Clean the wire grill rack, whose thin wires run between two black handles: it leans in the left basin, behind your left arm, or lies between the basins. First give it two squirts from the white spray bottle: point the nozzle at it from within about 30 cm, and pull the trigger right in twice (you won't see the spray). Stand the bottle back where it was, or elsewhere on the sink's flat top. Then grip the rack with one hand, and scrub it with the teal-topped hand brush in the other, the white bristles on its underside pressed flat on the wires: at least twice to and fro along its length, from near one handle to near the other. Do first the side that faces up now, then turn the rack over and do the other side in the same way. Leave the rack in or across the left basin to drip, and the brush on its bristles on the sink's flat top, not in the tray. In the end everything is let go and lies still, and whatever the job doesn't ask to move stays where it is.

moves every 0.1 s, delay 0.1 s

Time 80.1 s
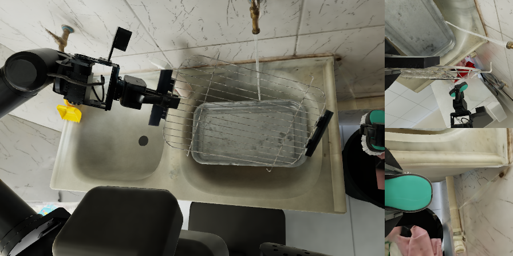C566 R579690297507591541599500484049e581585212 L453625307572569496550444433014e346583274

L502486503520517499490
L503494500520519498490
L502497499517517498490
L501496498520520498490
L500497499517517498490
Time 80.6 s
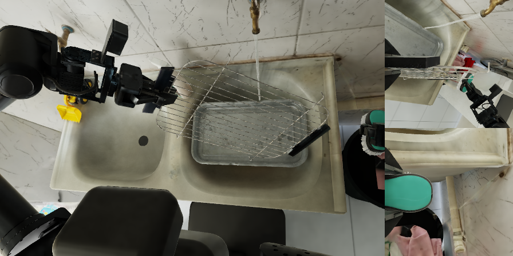C566 R579690297507591541599500484049e581585212 L454621308571571498521476405014e347582274

L502496499521521497490
L501497500517517498490
L500498498523522498490e489505492
L501498499534533498490
L498501498537536499490
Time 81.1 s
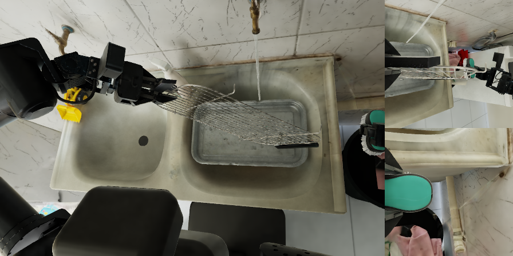C566 R579690297507591541599500484049e581585212 L454620309572570499480518404014e343587272

L499502497536537499490
L499505499525521493490
L499506501512507486490
L498509499509503485490
L498512498510503485490
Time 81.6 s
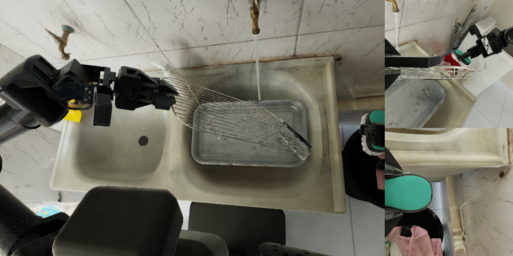C566 R579690297507591541599500484049e581585212 L455620308580561501452564439014e336595267

L498515496510503486490
L498518496510503486490
L499524494511504487490
L498529494511503488490
L498533494511503489490
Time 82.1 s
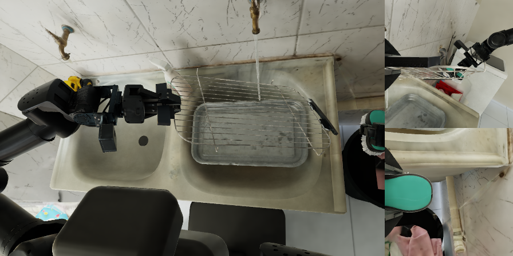C566 R579690297507591541599500484049e581585212 L455628306592538507468586461014e331605261

L498536493510503490490
L498528495506502493490
L498528496505502495490
L499531496507502494490
L499537494507503494490
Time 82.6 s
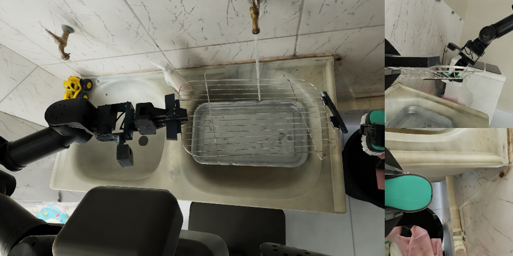C566 R579690297507591541599500484049e581585212 L455643303597522507479596479014e330612259

L499523496503502496490
L499524497502501497490
L500529497506501496490
L499538495505502497490e508509509
L500523497502501497490e506503507
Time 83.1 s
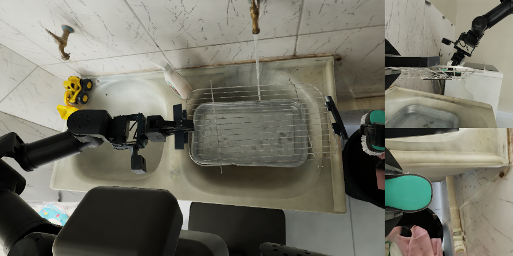C566 R579690297507591541599500484049e581585212 L455659300599515505486599490014e332618262

R489498500500501502490 L500523499502501498490
R478496501500503505490 L500528500505501497490
R472494503501503506490 L499537498504501497490
R483495504502501503490 L499524498
R481498503501501503490 L499524499501500499490
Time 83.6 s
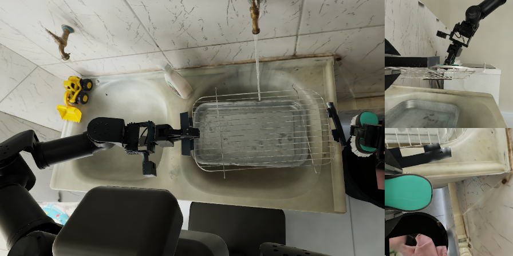C566 R572689296503592540598505480049e581585212 L455673299599510503490599497014e337623266

R475500502501503504490 L500529501503501497490
R468501502502503506490 L500538499502501497490
R479500502501501504490 L500525499
R480504501501501504490 L499510500500500502490
R477506502501503505490 L500499501501500503490
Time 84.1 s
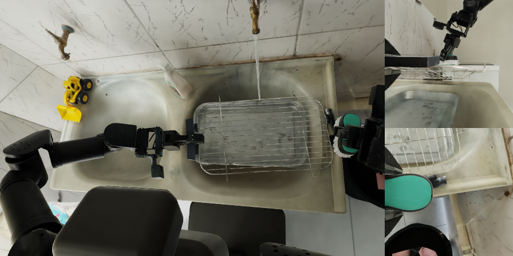C566 R561690296499591541597511477049e581586211 L455686298600508502492600500014e341629268

R474508500501503506490 L500498502501500503490
R482506501501501504490
R487506500500501503490 L498501501
R489507501500502503490 L498502501
R489507501501502503490 L498502501
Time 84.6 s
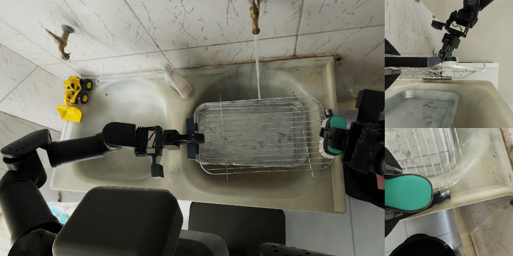C566 R553693296495591542595518474049e582591212 L455685298600510501490600501014e341628268

R491506501 L498502501
R493505500500500502490 L498502501
R493505501
R494504501500501502490
R494504501
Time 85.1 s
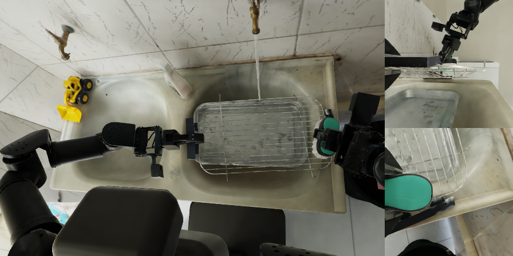C566 R549695296492591542594521473049e583594212 L455685298599510501490599501014e340628268

R495503501501501502490
R496502501
hold
hold
hold
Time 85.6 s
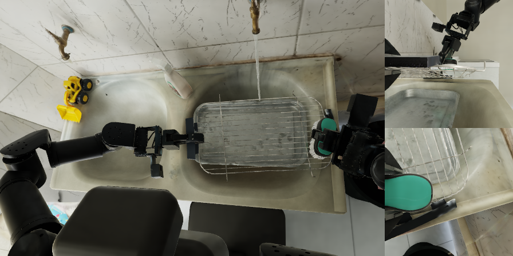C566 R547696296491590542593522472049e583596212 L455685299599510502490599501014e340628268

R498507508501499500490
R496513514501497500490
R495513515501497501490
R497506510
R498505508
R499506508501499499490
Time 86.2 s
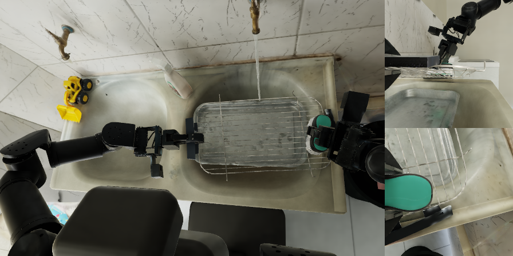C566 R546701301489590543594523475049e583606214 L455685299599510502490599501014e340628268

R498506509
R498504508501499501490
R499503508501499501490
R499504507501499500490
R498505506
